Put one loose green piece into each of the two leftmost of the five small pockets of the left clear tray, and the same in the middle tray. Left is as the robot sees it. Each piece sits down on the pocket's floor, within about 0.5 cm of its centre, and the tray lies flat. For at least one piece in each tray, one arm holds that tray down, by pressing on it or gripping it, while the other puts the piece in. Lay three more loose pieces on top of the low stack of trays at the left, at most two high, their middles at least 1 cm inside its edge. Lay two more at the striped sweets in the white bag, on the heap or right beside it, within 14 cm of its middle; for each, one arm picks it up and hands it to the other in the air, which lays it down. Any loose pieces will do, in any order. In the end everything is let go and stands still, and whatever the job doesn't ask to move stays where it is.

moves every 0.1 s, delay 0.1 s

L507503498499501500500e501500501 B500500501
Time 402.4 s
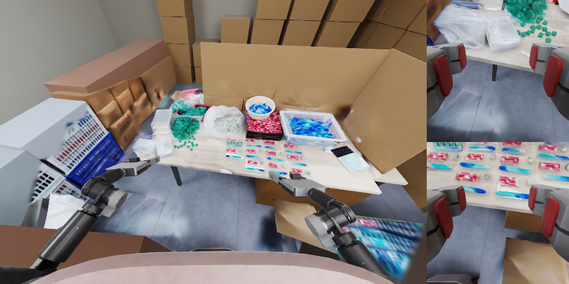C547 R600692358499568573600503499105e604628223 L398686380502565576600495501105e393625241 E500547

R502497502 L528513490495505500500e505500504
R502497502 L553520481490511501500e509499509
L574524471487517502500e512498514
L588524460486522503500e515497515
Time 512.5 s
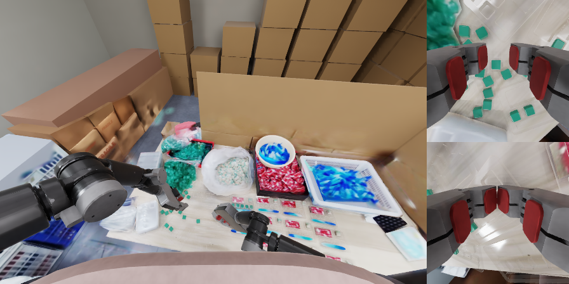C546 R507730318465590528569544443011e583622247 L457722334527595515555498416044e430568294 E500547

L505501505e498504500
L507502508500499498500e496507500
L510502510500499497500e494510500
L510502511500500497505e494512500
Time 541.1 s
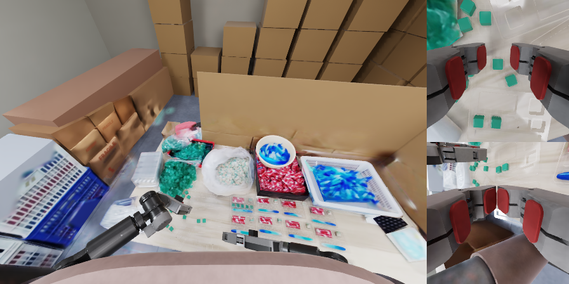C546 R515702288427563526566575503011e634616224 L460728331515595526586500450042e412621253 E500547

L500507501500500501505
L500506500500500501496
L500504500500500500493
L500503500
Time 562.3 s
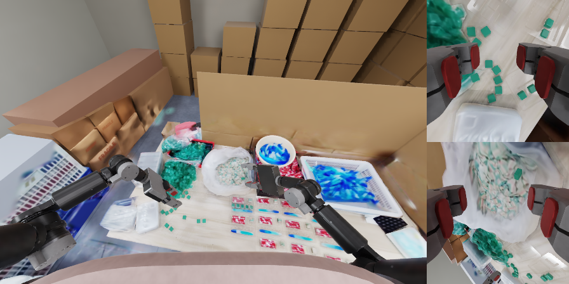C546 R554702372462573557520566428105e603621254 L449712336537593503541486410065e386605279 E500547

L500509500500500500460
L499508500500500500481
L499508500500500500489
L499509499500500500505
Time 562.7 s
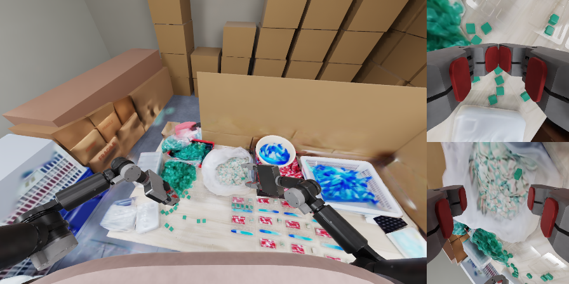C546 R554702372462573557520566428105e603621254 L449715336537593503541487410011e387605279 E500547

L500509500
L500509500
L500508500
L499508500
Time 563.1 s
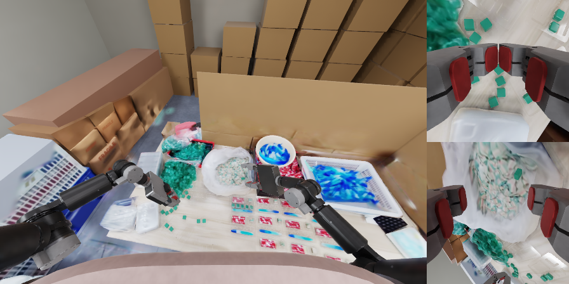C546 R554702372462573557520566428105e603621254 L448719336537593503541487410011e389605280 E500547

L500508500
L500509500
L500509500
L500508500
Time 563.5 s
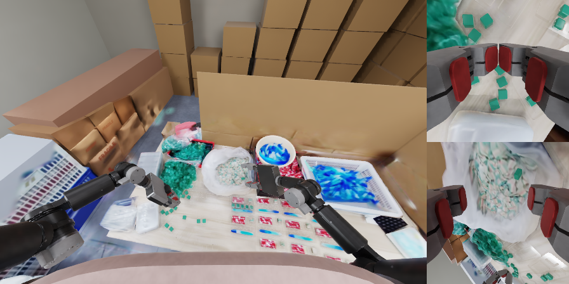C546 R554702372462573557520566428105e603621254 L448723336537593503541487410011e391605280 E500547

L500508500
L500509500
L500509500
L500508500
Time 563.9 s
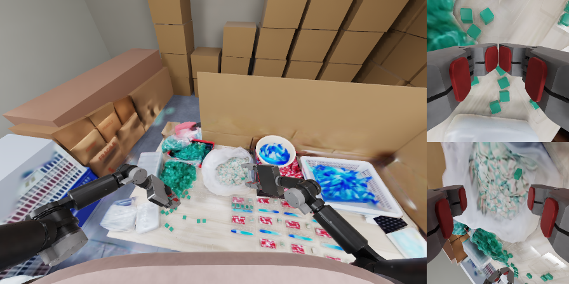C546 R554702372462573557520566428105e603621254 L448727336537593503541487410011e393604281 E500547

L500508500
L501506500
L501504500
L501503500
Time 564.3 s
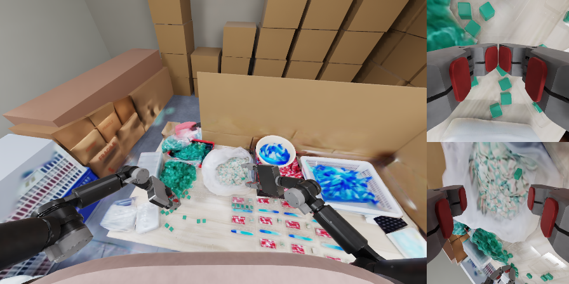C546 R554702372462573557520566428105e603621254 L448730336537593503541487410011e396603283 E500547

L500502500
L501501500
L503501499
L506500497
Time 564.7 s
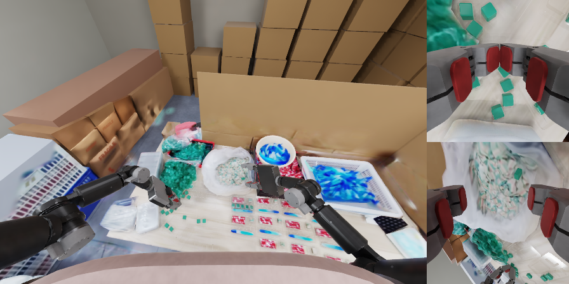C546 R554702372462573557520566428105e603621254 L448730337537593504541487410010e397603283 E500547

L508500495
L509501494
L509500495
L509501495
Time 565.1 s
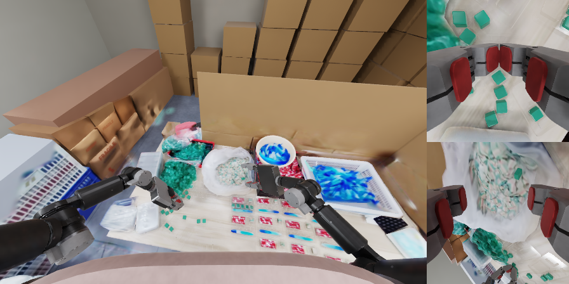C546 R554702372462573557520566428105e603621254 L453730335538592504541487410011e398605282 E500547

L508501495
L509500495
L509500494
L509500494
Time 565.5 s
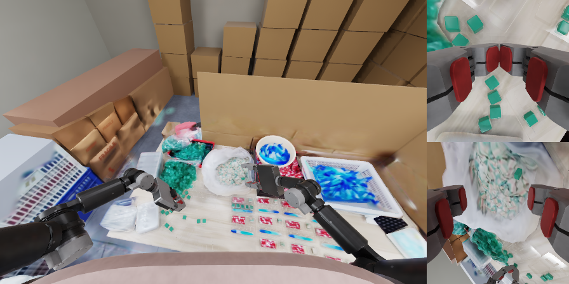C546 R554702372462573557520566428105e603621254 L456730334538593504541487410010e398606280 E500547

L509501495
L505499497
L501496498
L500492499
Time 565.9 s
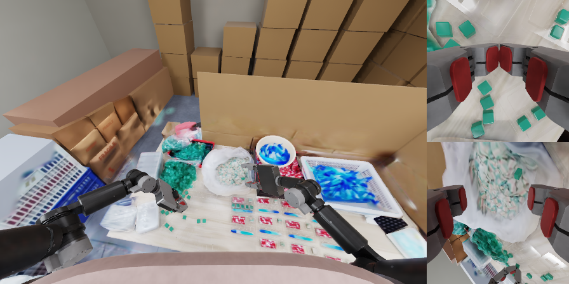C546 R554702372462573557520566428105e603621254 L459730332538593503541487410011e398607279 E500547

L500488500
L499489501501499501540
L499492502501499502540
L499490502503499504540
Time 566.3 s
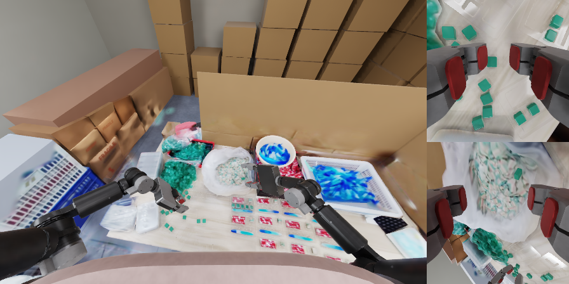C546 R554702372462573557520566428105e603621254 L458726332537593504542488410045e395609277 E500547

L499486504505498505540
L498486503505499505538
L498486504504499505521
L499489503503498503506
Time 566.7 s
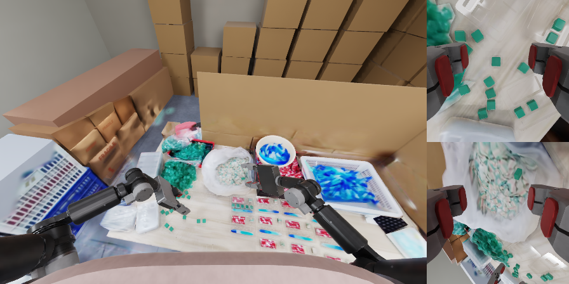C546 R554702372462573557520566428105e603621254 L458720334530595511545496411104e393611274 E500547

L500492502503499502500
L499497500e505504494
Le505503496
hold
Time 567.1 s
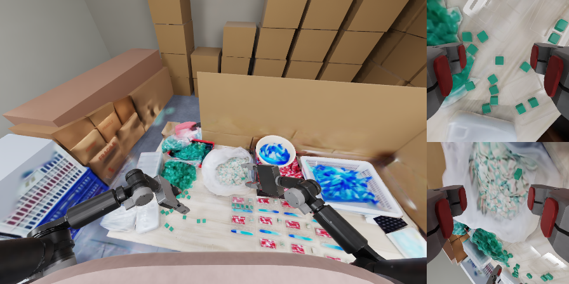C546 R554702372462573557520566428105e603621254 L457717334527595514546501411106e393613272 E500547

hold
hold
L501504500500500500460
L502508500500500500460
L501509499500500500480
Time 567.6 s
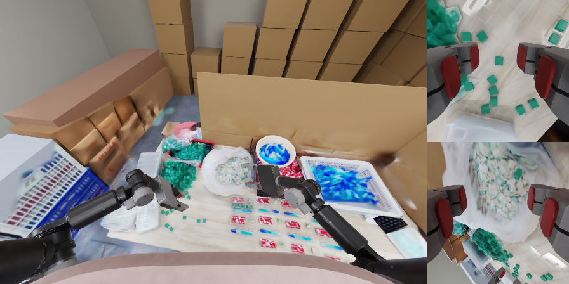C546 R554702372462573557520566428105e603621254 L457718334527595514546501411065e394613272 E500547

L501510499500500500482
L501510499500500500508
L501510499
L501510499
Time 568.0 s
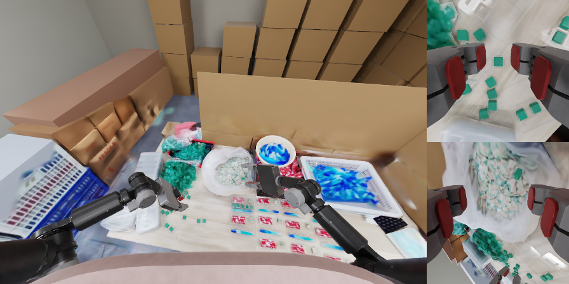C546 R554702372462573557520566428105e603621254 L458723334527595514546501411043e396613271 E500547

L501510499e509501498
L501509499499501500506e509501498
L502508499
L501507500
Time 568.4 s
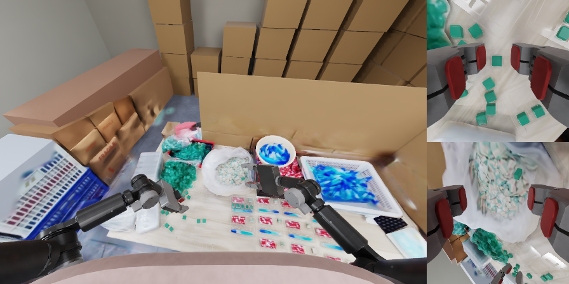C546 R554702372462573557520566428105e603621254 L458727334527595513545500411045e398614271 E500547

L500508500
L500508500500500500505
L500507500
L500506499500500500492
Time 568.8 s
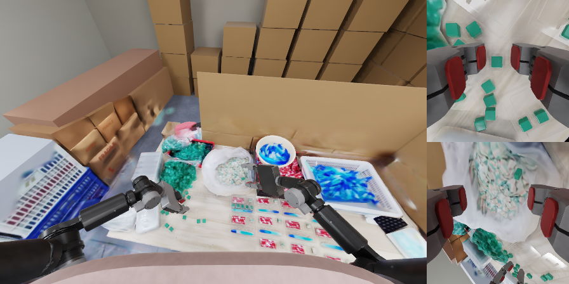C546 R554702372462573557520566428105e603621254 L458730334527595513545500411045e400614271 E500547

L500505500500500501495
L500504500
hold
L500501500500500500493
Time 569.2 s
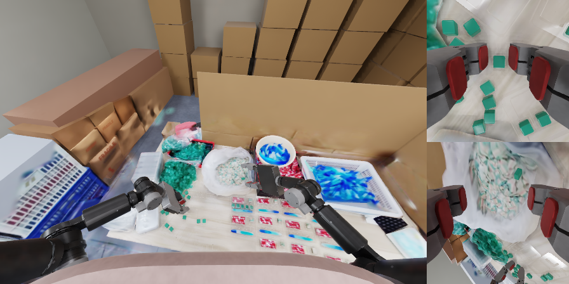C546 R554702372462573557520566428105e603621254 L458732334526596513545500411036e401613271 E500547

L500501500
L500501500500500500505
hold
L500501499500500500494
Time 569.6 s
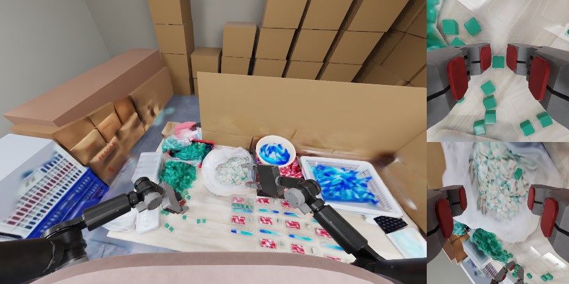C546 R554702372462573557520566428105e603621254 L458733334526596514545500411027e401613271 E500547

hold
hold
L500501500
hold
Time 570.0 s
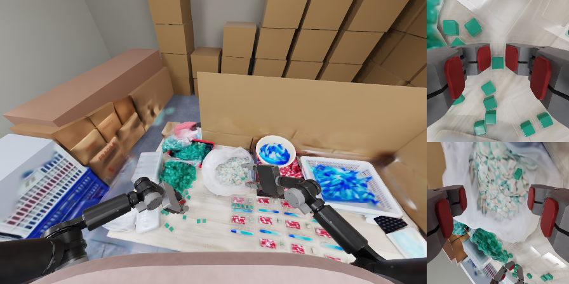C546 R554702372462573557520566428105e603621254 L458733334526596514545500411021e401613271 E500547

L500500500
L500498500
L500498500
L500493500
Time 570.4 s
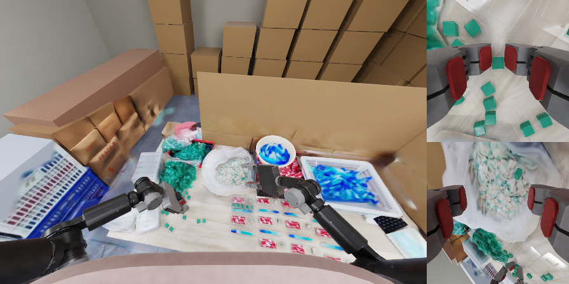C546 R554702372462573557520566428105e603621254 L458732334526595514545500411021e401613271 E500547

L500487500
L504483500497493496500
L507481500493487493500
L507484501492485493500
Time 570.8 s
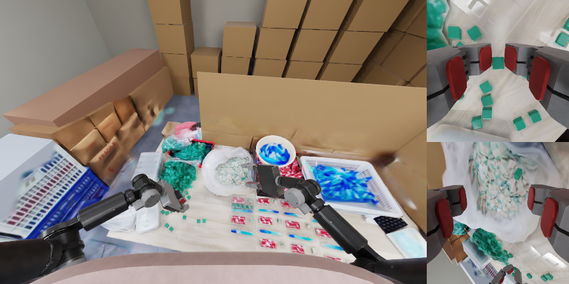C546 R554702372462573557520566428105e603621254 L460727333529595512551495414021e399614271 E500547

L506487502493485493500
L503493501496492496500
L500498501
hold
